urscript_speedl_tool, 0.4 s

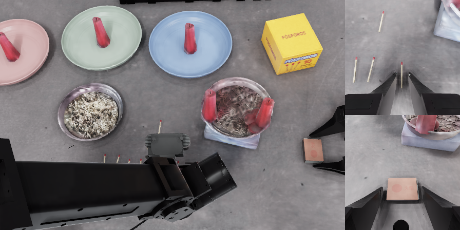R 253 693 274, -76 65 6, 8 0 100, 65. L -27 693 232, -2 86 52, 100 0 3, 21. Camera 705, -5 88 46, 100 6 0

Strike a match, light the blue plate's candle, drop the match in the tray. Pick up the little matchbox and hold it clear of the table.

speedl(in_tool([0.000, 0.000, 0.000, 0.00, 0.00, 0.00]), a=5) # right
rq_move(118) # right
speedl(in_tool([0.001, 0.001, 0.000, 0.01, 0.01, -0.01]), a=5) # left
rq_move(246) # left
